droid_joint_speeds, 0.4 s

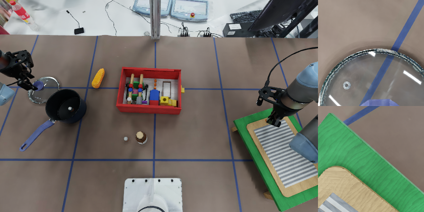R joints 50 -93 122 -104 119 -18, 367 -524 155, -13 -22 -97, 86 -51 0, 20. L joints -68 -103 -78 -111 -132 30, 586 631 86, 0 0 -100, -87 -48 0, 76. Camera 188 -20 788, 36 -1 -93, 0 -100 1

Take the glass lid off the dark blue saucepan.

[0.00, 0.00, 0.00, 0.00, 0.00, 0.00, 1.00, 0.00, 0.00, 0.00, 0.00, 0.00, 0.00, 0.13]
